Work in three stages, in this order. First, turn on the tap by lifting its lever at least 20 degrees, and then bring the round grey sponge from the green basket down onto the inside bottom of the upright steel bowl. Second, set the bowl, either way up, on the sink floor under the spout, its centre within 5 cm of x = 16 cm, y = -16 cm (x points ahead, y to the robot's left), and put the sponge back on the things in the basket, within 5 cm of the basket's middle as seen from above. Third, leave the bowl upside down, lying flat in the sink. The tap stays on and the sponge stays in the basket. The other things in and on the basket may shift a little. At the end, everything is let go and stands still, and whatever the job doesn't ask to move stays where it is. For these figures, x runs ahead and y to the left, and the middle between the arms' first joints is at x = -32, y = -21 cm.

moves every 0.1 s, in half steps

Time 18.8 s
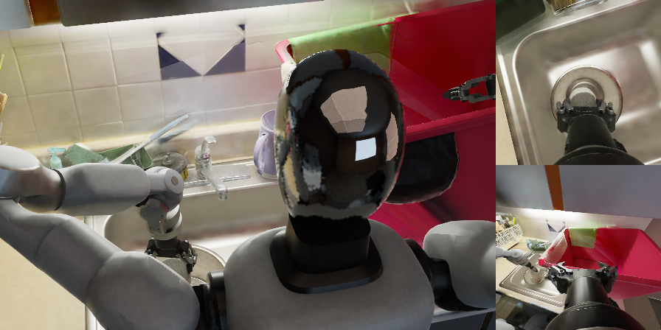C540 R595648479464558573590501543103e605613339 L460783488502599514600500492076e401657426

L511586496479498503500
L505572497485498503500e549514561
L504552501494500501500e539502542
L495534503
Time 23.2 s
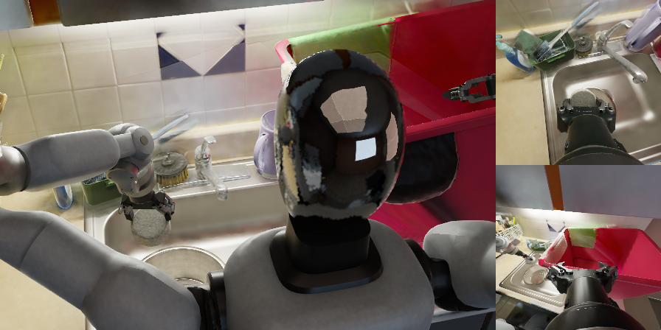C540 R595648479464558573590501543103e605613339 L447745499503592538600497500075e396637404

L456404574536490494500
L458414585537488492500
L457428597535488492500
L454436608533486491500
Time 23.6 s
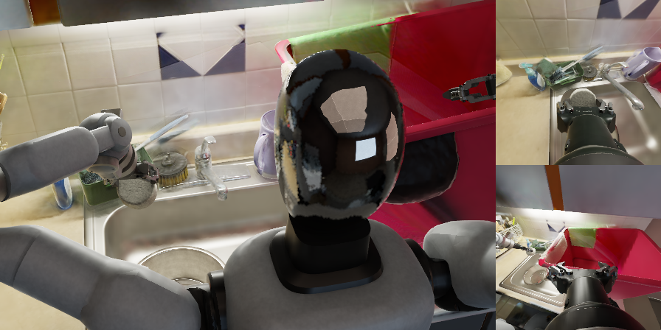C540 R595648479464558573590501543103e605613339 L439731516504581558599491506075e393639397

L455452615529486492500
L454464619527486492500
L455470621527486492500
L453472621524486493500
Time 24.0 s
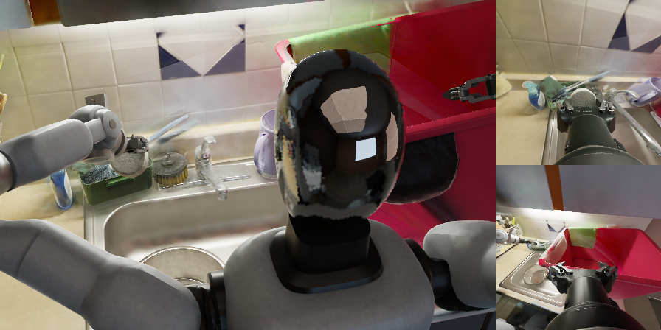C540 R595648479464558573590501543103e605613339 L431727538502570571598483513075e394642405

L458490609522488495500e509538551
L460504600522488495500e505548548
L474538560512492494500
L487552528507498497500
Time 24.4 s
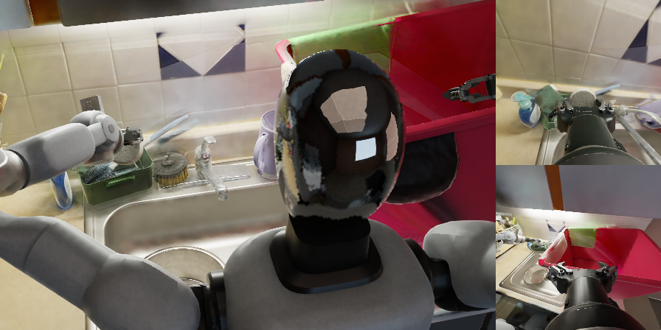C540 R595648479464558573590501543103e605613339 L426731552500563578596479517075e396648413

L495548513
L494542507
L498528510e498528508
L498524510e497528505
